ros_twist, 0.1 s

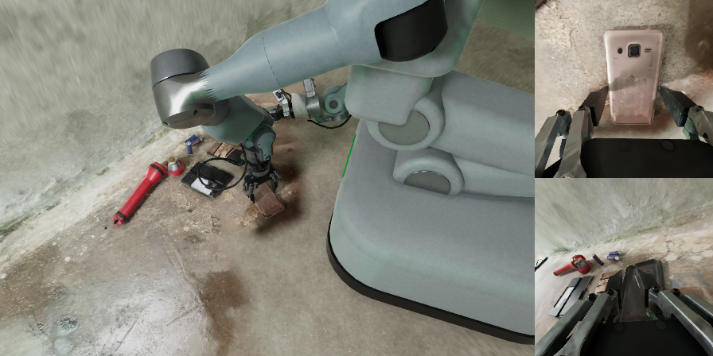R 392 -184 68, 91 25 -33, 9 -89 -44, 22. L 255 62 18, -6 -6 -100, -64 -76 8, 69. Camera 3 780 1019, 20 -61 -77, -95 -32 0

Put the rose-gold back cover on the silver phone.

right_twist: {linear: {x: 0.000, y: 0.000, z: 0.000}, angular: {x: 0.00, y: 0.00, z: 0.00}}
right_gripper: {position: 0.022}
left_twist: {linear: {x: -0.008, y: -0.009, z: -0.004}, angular: {x: 0.00, y: 0.00, z: 0.00}}
left_gripper: {position: 0.062}
